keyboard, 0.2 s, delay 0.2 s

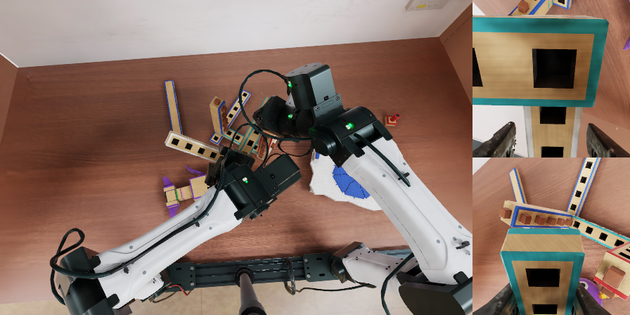R 62 529 279, -48 74 46, 80 59 -12, 31. L -42 566 195, -38 63 68, -47 50 -73, 45. Camera 786, 0 95 32, 100 0 0

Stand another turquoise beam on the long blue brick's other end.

R> d5 r6 s3 q1 x31 L> r44 s16 i2 l2
